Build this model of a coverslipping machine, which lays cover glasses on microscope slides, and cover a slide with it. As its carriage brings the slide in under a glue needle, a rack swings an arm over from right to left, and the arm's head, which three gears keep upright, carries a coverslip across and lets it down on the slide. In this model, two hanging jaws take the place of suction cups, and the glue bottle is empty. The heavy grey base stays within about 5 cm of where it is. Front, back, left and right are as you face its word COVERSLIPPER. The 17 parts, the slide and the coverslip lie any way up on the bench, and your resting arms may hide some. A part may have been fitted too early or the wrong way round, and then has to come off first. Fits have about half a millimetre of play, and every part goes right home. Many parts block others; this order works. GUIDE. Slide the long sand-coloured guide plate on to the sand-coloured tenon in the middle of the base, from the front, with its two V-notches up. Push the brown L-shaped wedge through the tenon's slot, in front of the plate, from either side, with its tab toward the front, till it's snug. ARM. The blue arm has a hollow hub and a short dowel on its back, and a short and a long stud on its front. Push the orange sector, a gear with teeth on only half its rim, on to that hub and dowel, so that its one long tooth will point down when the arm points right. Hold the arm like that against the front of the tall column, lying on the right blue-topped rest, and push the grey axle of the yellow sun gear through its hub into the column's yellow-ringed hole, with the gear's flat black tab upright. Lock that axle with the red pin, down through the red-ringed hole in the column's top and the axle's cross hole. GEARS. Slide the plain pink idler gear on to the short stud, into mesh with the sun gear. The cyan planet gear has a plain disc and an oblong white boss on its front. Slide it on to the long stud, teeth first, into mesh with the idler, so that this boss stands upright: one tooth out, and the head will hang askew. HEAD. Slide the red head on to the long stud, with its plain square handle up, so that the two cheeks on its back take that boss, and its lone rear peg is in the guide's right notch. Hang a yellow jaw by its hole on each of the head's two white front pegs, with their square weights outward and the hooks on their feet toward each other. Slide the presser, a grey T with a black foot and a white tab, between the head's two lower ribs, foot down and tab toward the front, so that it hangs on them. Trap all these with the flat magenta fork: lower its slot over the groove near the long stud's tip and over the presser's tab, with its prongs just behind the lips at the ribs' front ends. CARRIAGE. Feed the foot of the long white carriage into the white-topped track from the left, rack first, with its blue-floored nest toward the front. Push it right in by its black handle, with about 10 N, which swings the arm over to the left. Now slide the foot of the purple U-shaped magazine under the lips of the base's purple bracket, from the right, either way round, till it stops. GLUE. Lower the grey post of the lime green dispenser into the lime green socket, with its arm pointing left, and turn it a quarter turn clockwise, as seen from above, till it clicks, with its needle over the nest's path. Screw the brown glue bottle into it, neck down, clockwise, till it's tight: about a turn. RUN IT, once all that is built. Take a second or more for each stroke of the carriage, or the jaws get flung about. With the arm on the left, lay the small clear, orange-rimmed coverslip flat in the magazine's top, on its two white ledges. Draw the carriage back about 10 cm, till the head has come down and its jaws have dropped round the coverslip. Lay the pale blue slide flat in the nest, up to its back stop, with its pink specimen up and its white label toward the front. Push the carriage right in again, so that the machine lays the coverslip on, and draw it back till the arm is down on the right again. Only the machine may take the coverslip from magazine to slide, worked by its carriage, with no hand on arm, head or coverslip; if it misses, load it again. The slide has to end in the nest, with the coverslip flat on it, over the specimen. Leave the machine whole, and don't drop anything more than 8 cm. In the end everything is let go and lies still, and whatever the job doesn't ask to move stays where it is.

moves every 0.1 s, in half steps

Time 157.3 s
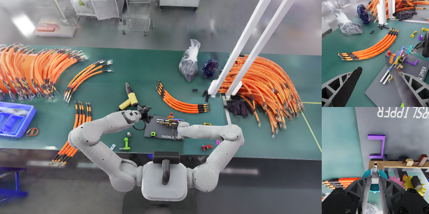C561 R547824386506586551400501510014e605724327 L490777395557562553554520418059e417682313

R501500510
R501500510
R501500510
R501502508
R500502506
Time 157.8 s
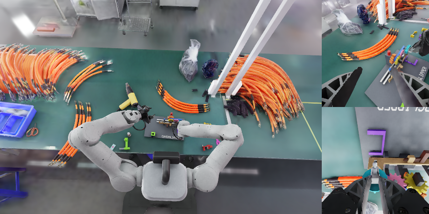C561 R547824389506585552400501510014e604724327 L490777395557562553554520418059e417682313

R500502506
R500502506
R500502506
hold
R500502504
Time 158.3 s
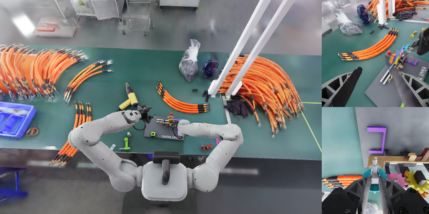C561 R547824390506585552400501510014e604724328 L490777395557562553554520418059e417682313

R500502506
R500502506
hold
R500500502
R500498504
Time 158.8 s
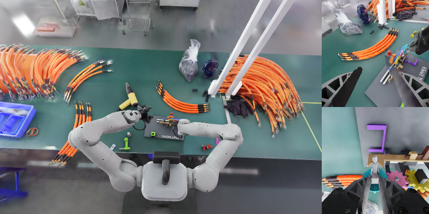C561 R547824391506586551400501510014e603724328 L490777395557562553554520418059e417682313

R500498504
hold
hold
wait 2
R498500502502498500523
R498500502502498500523
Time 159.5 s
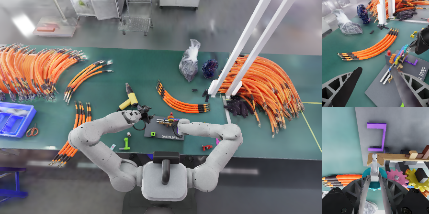C561 R547824392506585552400501509026e603724328 L490777395557562553554520418059e417682313

R500500500500500500517
hold
hold
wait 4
R499488490
R499474482
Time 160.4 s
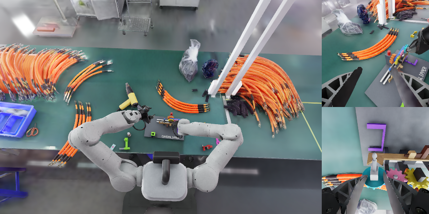C561 R547822391506585552400502509035e604723327 L490777395557562553554520418059e417682313

R499466480
R497464480
R497466484500500502508
R499468490500500502508
R501468492500500500512
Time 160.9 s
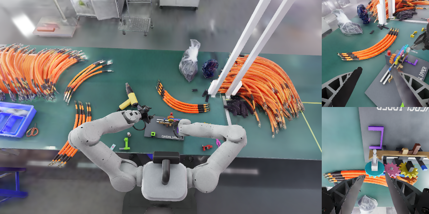C561 R547814387506585552400501509045e607719324 L490777395557562553554520418059e417682313

R499468492500500500509
R499468492500500500512
R500468494500500500509
R500482496500500500505
R500494498
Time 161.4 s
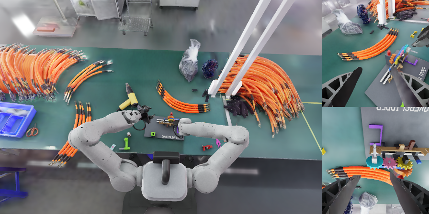C561 R546807386506585552400501509059e608716323 L490777395557562553554520418059e417682313

hold
hold
R490502495498492498500e498496502
R463510491499470492500e483488513
R432524475499440484500e464474527
R418542446494418474500e446460536
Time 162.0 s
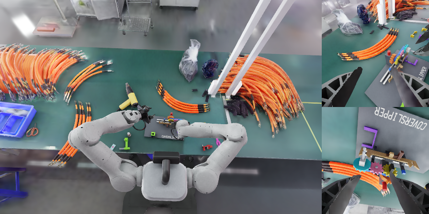C561 R536811382497586552403509478059e602713326 L490777395557562553554520418059e417682313

R432558415487402463500e431450539
R472574386479396451500e418444538
R531578372470400438500e408440530
R596568375465408428500e403440523
R647540398467424422500e407442511
